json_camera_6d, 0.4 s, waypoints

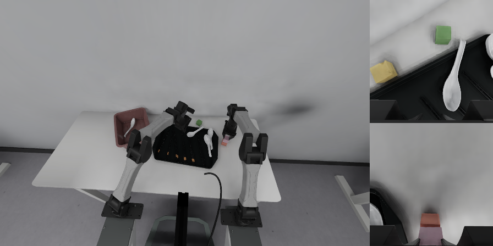R 275 107 975, 1 54 84, 93 30 -21, 25. L -14 49 994, 33 24 91, 79 46 -41, 28. Camera 883, 2 -62 -78
{"right": {"position": [0.275, 0.107, 0.975], "rotation": [0.363, -0.785, 0.502, 0.932, 0.299, -0.206], "gripper": 0.025}, "left": {"position": [-0.014, 0.049, 0.994], "rotation": [0.516, -0.856, 0.038, 0.789, 0.458, -0.409], "gripper": 0.028}}

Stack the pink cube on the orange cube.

{"right": {"position": [0.275, 0.106, 0.975], "rotation": [0.363, -0.785, 0.502, 0.932, 0.299, -0.206], "gripper": 0.018}, "left": {"position": [0.006, 0.053, 0.992], "rotation": [0.542, -0.841, 0.008, 0.751, 0.479, -0.454], "gripper": 0.029}}
